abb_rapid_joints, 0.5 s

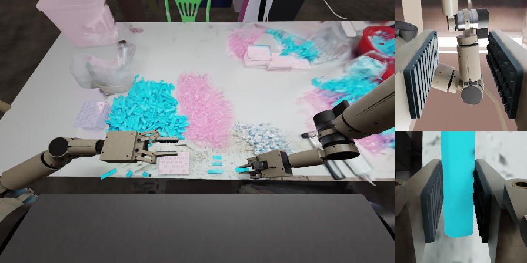R joints 27 98 89 112 -75 -33 -10, 256 -186 54, -1 48 -88, 100 1 0, 16. L joints 46 58 -30 -108 59 -30 76, 288 73 278, 0 -100 -1, 100 0 0, 30. Base. Head 0 66. Camera 173 2 639, 41 1 -91, 0 -100 -1
T_ROB_R: MoveAbsJ [27.4,97.6,88.9,111.8,-74.8,-32.8,-10.4], vmax, fine, tool0;
T_ROB_R: g_MoveTo 16.1;
T_ROB_L: MoveAbsJ [45.7,58.2,-29.9,-108.3,58.5,-30.0,75.9], vmax, fine, tool0;
T_ROB_L: g_MoveTo 29.7;
Set_base [0.0,0.0,0.0];
Set_head [0.0,65.9];

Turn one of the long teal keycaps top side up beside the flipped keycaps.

T_ROB_R: g_MoveTo 11.5;
T_ROB_L: MoveAbsJ [42.3,58.5,-29.1,-109.3,64.5,-42.0,63.5], vmax, fine, tool0;
T_ROB_L: g_MoveTo 31.3;
